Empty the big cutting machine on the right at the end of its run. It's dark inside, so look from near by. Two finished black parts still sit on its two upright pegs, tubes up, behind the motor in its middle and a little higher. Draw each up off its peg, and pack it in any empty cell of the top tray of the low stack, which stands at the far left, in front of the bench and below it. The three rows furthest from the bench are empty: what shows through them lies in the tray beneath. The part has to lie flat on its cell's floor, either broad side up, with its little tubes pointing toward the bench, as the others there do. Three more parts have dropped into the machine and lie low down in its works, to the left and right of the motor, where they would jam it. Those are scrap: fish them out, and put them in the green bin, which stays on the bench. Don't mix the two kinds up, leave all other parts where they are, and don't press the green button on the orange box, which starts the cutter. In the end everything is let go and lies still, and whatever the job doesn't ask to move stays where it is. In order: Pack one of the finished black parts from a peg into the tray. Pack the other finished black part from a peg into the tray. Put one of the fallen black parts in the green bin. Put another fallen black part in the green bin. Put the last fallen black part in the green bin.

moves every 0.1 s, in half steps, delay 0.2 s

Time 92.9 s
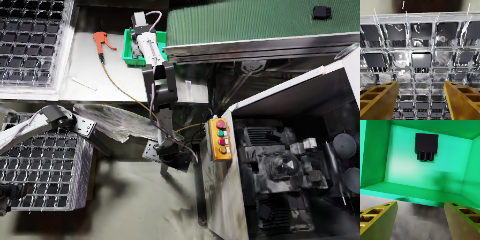C571 R481717401495594534598499518063 L330799251503600503400503502062

R491480417499490503500
R492482400496490501500
R491478423499492503500
R493476425499494503500
R499482416495494504500
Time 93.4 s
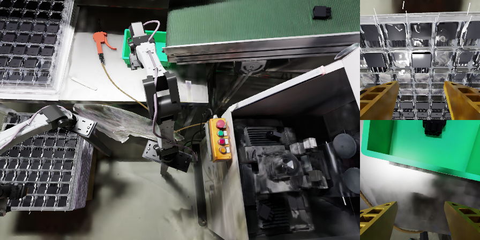C571 R480714385494595530597498523063 L330799251503600503400503502062

R502484399492494502500
R498482425497496503500
R511484429497502503500
R529490424495506504500
R542494414492510502500
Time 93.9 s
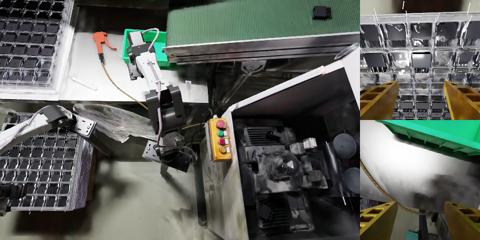C571 R482712372495596526597498526063 L330799251503600503400503502062

R555490426495516504500
R569494441493522504500
R578498446492526502500
R550500459495516504500
R550498466497518503500
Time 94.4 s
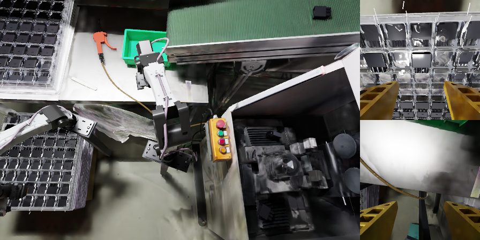C571 R492711360498598521598498517063 L330799251503600503400503502062

R563500468497522503500
R580500462495528504500
R555500468497520503500
R551498469497518505500
R559498467497522505500
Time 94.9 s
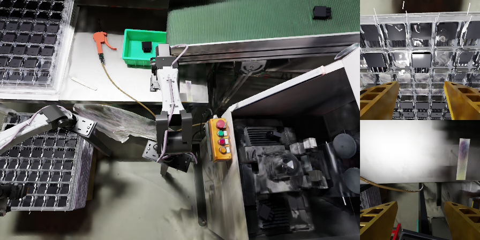C571 R507711355502598517600498499063 L330799251503600503400503502062

R568498464497526505500
R570496461497530505500
R569496458497532505500
R555496462499526504500
R553490462501528504500
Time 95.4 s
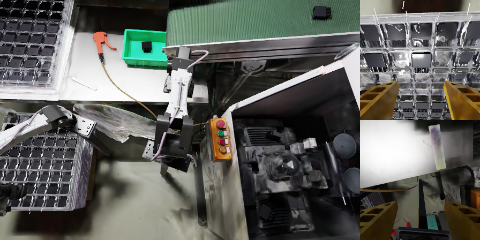C571 R521710351504599513598499479063 L330799251503600503400503502062

R558488459502534506500
R542488468503528503500
R542482472505530503500
R549476470507536502500
R561468468507546502496
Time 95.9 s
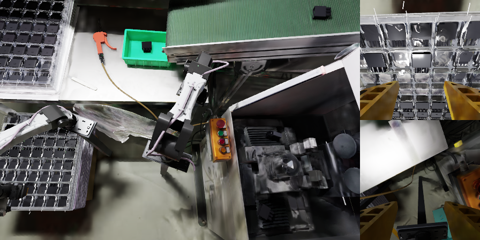C571 R534710344506599509590499457063 L330799251503600503400503502062

R563462474511550501500
R559464475511550501495
R557468474509552501500
R556472470508552504500
R555472468508554504500
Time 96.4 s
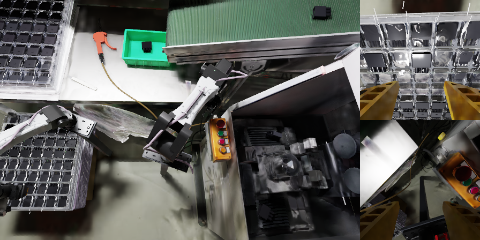C571 R548705337508599508573500432058 L330799251503600503400503502062

R554472464508554504500
R551472463507552502500
R551474461509552501494
R548474458509552501494
R544474453507554502500
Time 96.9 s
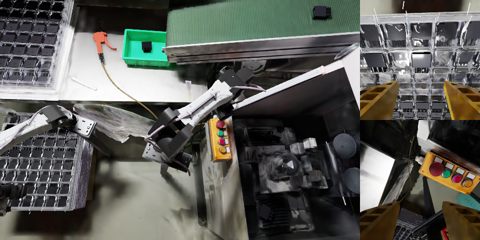C571 R560701329510599507545501411056 L330799251503600503400503502062

R543474451507554502500
R550474453508554498500
R559474454507554496500
R569478466504546492495
R576484476503540491495
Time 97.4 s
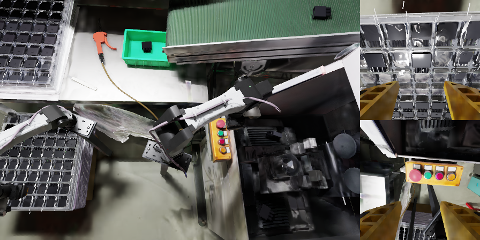C571 R571696318511599504511503401052 L330799251503600503400503502062

R579488484500534487500
R585492490497530484500
R587494496497526482500
R590496499496524480500
R565494494495518485500
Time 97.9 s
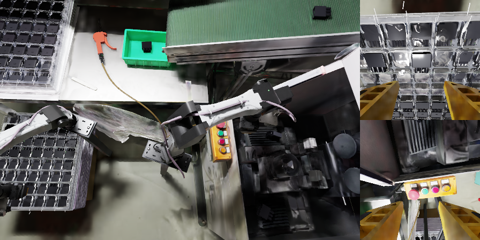C571 R587695315517599502489504401048 L330799251503600503400503502062

R565502494495516483500
R572508496494516481500
R585516497493516479500
R561512494493514485500
R558518490492512482500
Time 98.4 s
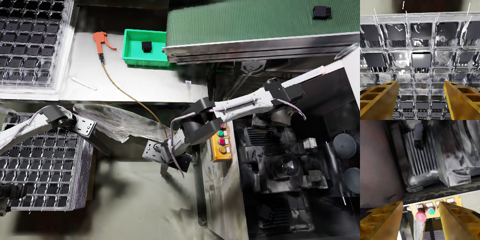C571 R604698318528596498481504402048 L330799251503600503400503502062

R565524492490512476500
R566536490488512476500
R539546486488512489500
R522554483487510493500
R516550484489508491500
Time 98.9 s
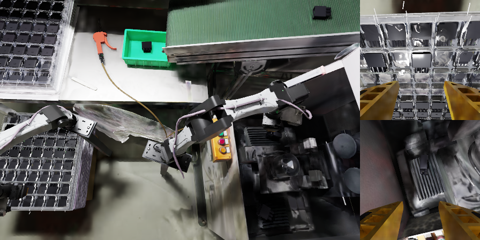C571 R617702319542591495477505403048 L330799251503600503400503502062

R512548484489506491500
R507546483488506495500
R503540484489506497500
R502534487491504497500
R500530487491504497500
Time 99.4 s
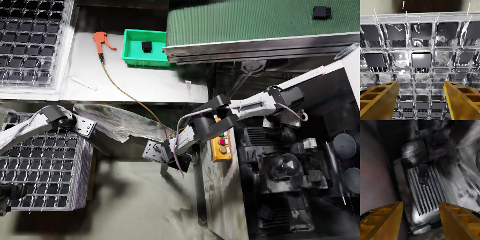C571 R623709318549587490475504403048 L330799251503600503400503502062

R500530487491504499500
R500530487491504499500
R498532488491502499500
R495528489492502500500
R491522490492502502500
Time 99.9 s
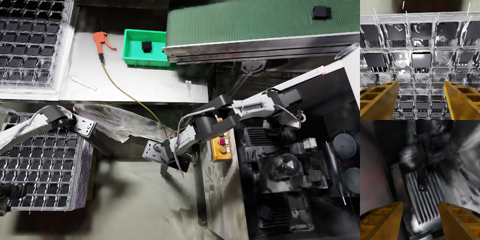C571 R626712317552584488473503404048 L330799251503600503400503502062

R491518490494500502500
R491516492
R489516493
R489514493
R492508494
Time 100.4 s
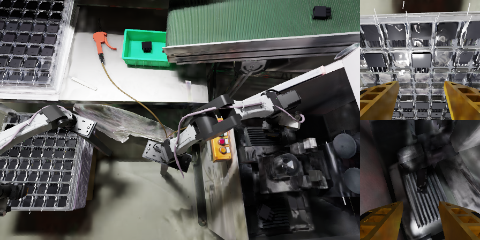C571 R626714317553584486472502404048 L330799251503600503400503502062

R497500497
R497496499
R500496500
R498496501
R500494500
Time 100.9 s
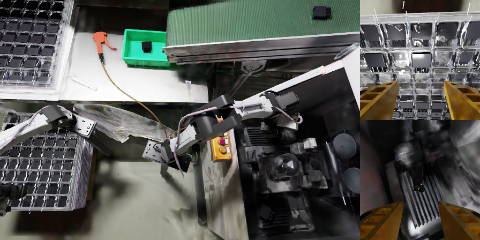C571 R625716316552584485473499404048 L330799251503600503400503502062

R498494501
R501492502
R501494502
R501492502
R501494502
R501494502
R501494502
R501494502
R501494502
R501494502
R500494500
R501494502
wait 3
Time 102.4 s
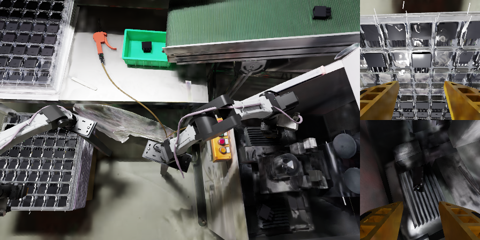C571 R625716316552584485473499404048 L330799251503600503400503502062

R515522493
R529544487
R534564483
R527588479495498512500
R516588476495500516500
R511578482497498516500
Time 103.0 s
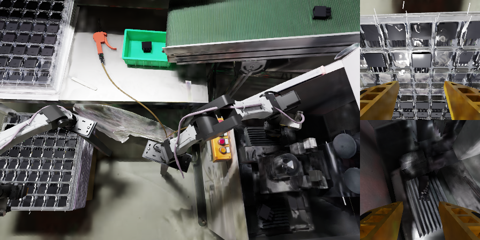C571 R630716317558580486473503404048 L330799251503600503400503502062

R513568488499498511500
R512560490501498510500
R509564489500500513500
R507562489500500513500
R512560490499500511500
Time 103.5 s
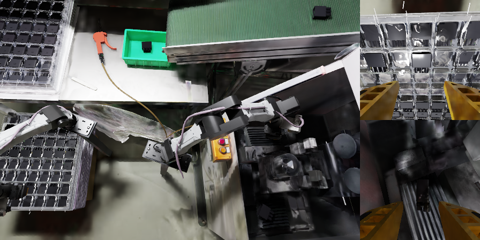C571 R633722315556581486474501403048 L330799251503600503400503502062

R510550491500500508500
R512546492500500508500
R514546491500500508500
R517552493501500510500
R518546492500500508500
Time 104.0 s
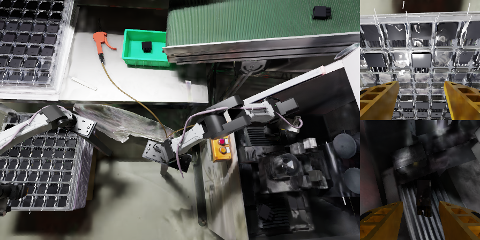C571 R633726316556582485474500403048 L330799251503600503400503502062

R517536493502500506500
R517526493
R515524493
R515524493
R514524491
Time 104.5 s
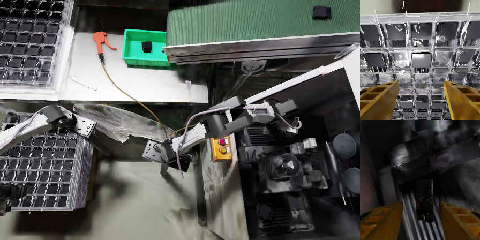C571 R634729315554583485474499403048 L330799251503600503400503502062

R508522493
R503516497
R503504503
R503500503
hold
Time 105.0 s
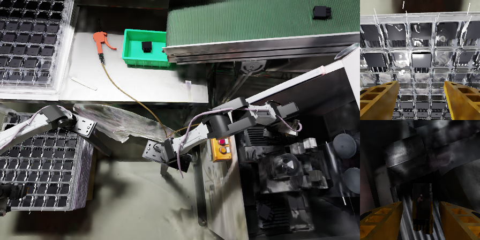C571 R635732314552584485474499403048 L330799251503600503400503502062

hold
hold
R500502500500502500460
R500500500500502500460
R500500500500500500475
